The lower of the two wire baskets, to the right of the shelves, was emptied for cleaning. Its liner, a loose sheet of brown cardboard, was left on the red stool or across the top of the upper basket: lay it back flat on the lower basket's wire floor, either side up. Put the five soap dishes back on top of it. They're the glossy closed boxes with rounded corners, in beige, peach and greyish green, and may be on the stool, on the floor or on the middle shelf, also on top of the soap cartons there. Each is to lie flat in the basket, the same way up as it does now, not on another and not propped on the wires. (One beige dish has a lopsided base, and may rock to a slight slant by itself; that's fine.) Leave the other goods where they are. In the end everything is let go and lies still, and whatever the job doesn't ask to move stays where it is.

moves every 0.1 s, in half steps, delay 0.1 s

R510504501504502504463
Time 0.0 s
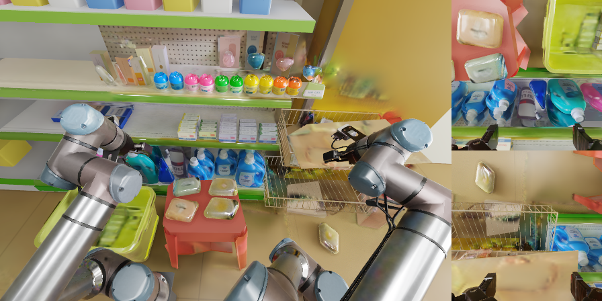C546 R610646371502587550400500504087 L421647378501588547400500503088

R522510503505504510463
R548520504513510523463
R570530508516514535490
R602542509523520553471
R626552512528524570486
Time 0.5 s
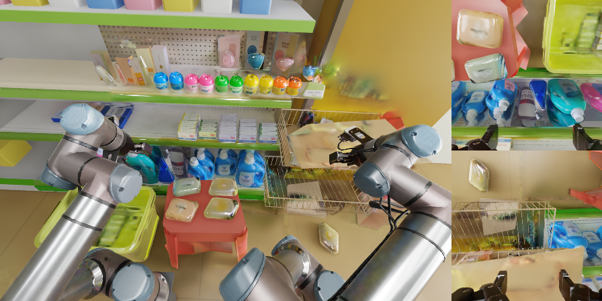C546 R614648372497585553401491507057 L421647378501588547400500503088

R642558513532526584500
R651558514533528592500
R654556512535528596500
R652554512537528600500
R650550510535528600500
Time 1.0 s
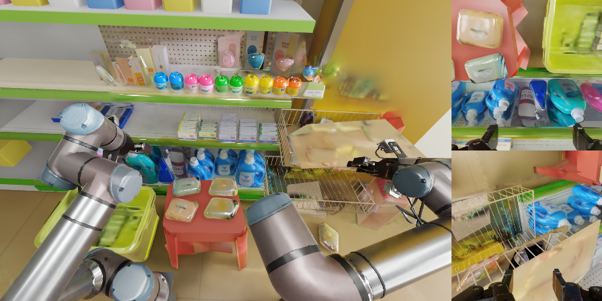C546 R634657374471569567415450515050 L421647378501588547400500503088

R646548509535526602500
R642548509531526600500
R638546509529524600500
R626544508525520591500
R616540508522518585500
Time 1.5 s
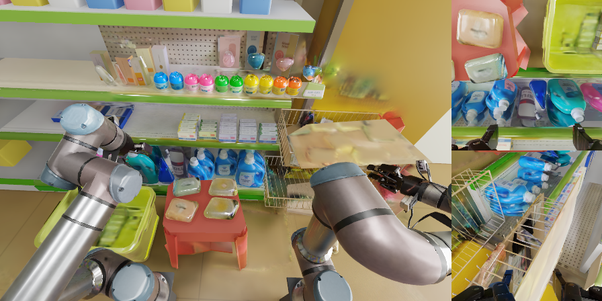C546 R655665376452535581454412511050 L421647378501588547400500503088

R598534505518514573500
R584530504515510563500
R566522503512506549500
R550518503510504537500
R534512502507502522500
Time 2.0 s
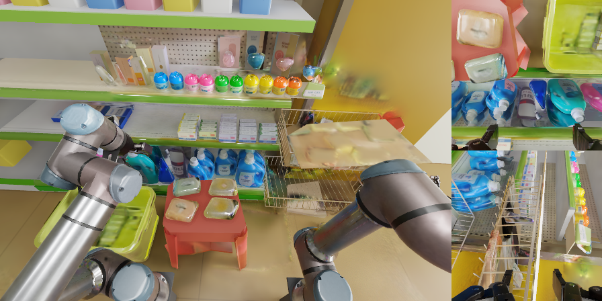C546 R669670376450509586490401505050 L421647378501588547400500503088

R520506501503502514500
R512504501502502506500
R506502500
hold
hold
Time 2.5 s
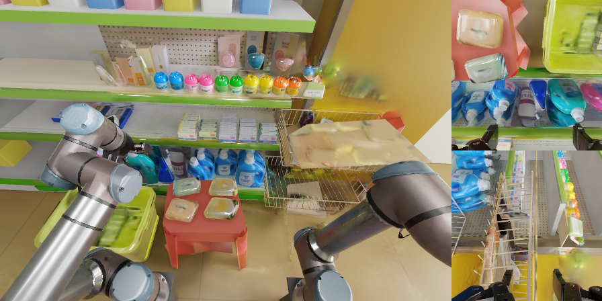C546 R672671377450503587498400502050 L421647378501588547400500503088

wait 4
R495498512
R491498526
R481496551
R472494575
R468494586
R467494592
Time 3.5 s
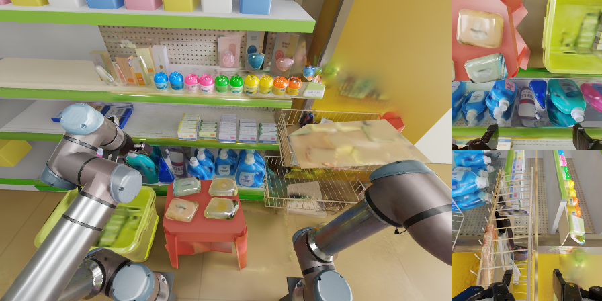C546 R671671382450503587498400502050 L421647378501588547400500503088

R470494579
R475496567
R484496545
R489498527
R495498516
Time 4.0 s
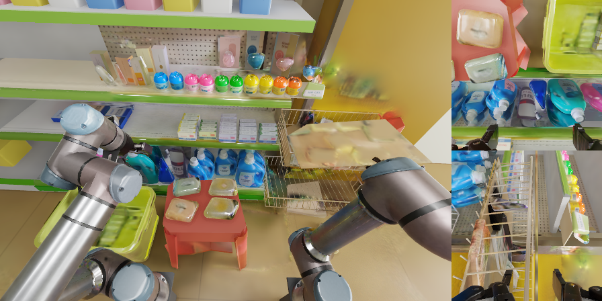C546 R667670393450503587498400502050 L421647378501588547400500503088

R498498508
R498500504
hold
hold
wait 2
R500500500502500500460
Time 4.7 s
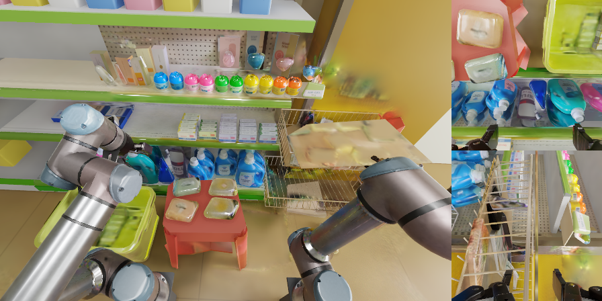C546 R666670394450503587498400502050 L421647378501588547400500503088

R500500500502500500460
R500500500502500500460
hold
R500500500500500500460
R500500500500500500473
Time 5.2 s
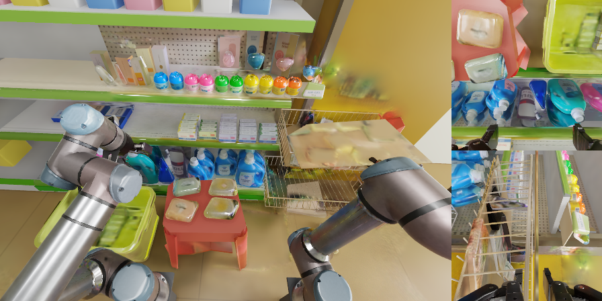C546 R666670394450503587498400502020 L421647378501588547400500503088

R500500500500500500487
R500500500500500500490
R500500500500500500490
R500500500500500500490
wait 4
R500488500
R500478500502500502490
R501456484
R500438466504500504490
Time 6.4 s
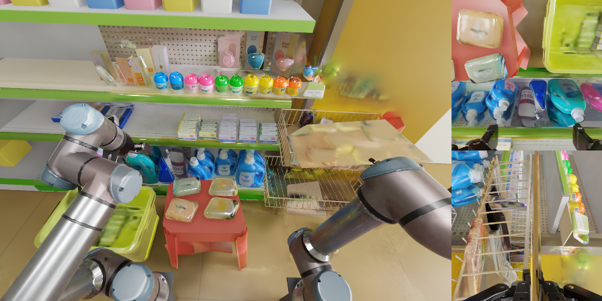C546 R666669394450502587498400501009 L421647378501588547400500503088

R499432450
R497432438
R497444444
R496456452
R498470466
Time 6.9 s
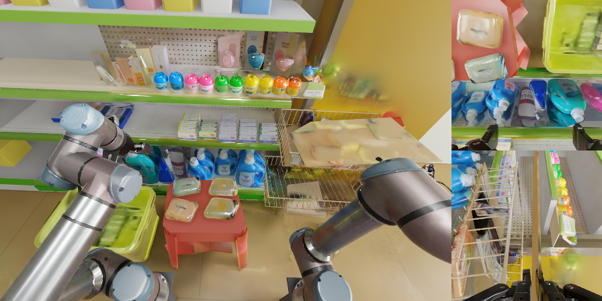C546 R666660387450500587500400500009 L421647378501588547400500503088

R497480478
R499488488
R498492494
R500496496
R500496498
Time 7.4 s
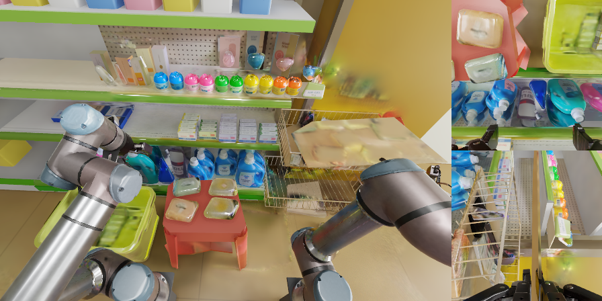C546 R666658384450500587500400500009 L421647378501588547400500503088

hold
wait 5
R501500486498502500491
R503496472
R507492434496508498491
R509486402496512498491
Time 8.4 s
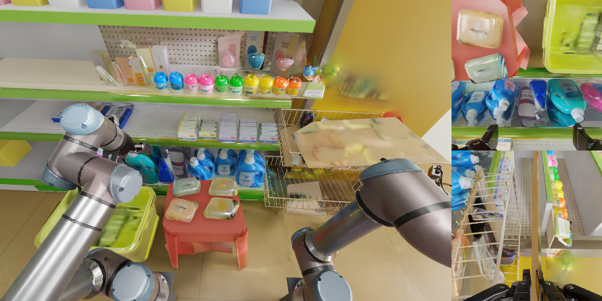C546 R666657383451501587499400500009 L421647378501588547400500503088

R513482356494516498491
R517478323492520496491
R519482293488524495491
R517486275486526495491
R512504266484528495491
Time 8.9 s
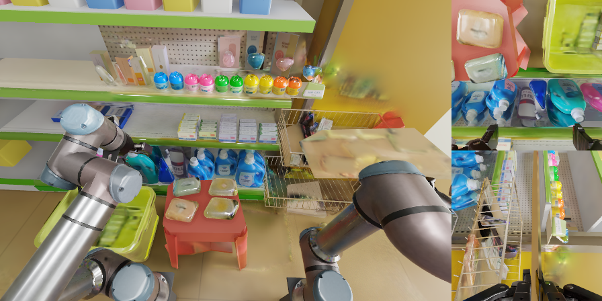C546 R669654361458504591498400504009 L421647378501588547400500503088

R508520262482530495491
R497552288478530493491
R485578315474530493491
R470620376472524495491
R458654428470520494491
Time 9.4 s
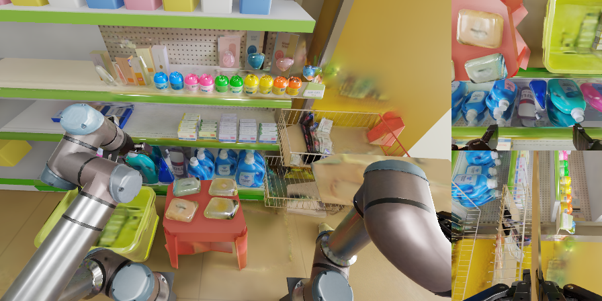C546 R670658328473515595495401514009 L421647378501588547400500503088

R446680495472514495491
R440696545472510497491
R435702587476506497491
R434702613478502497491
R433700631480498497491
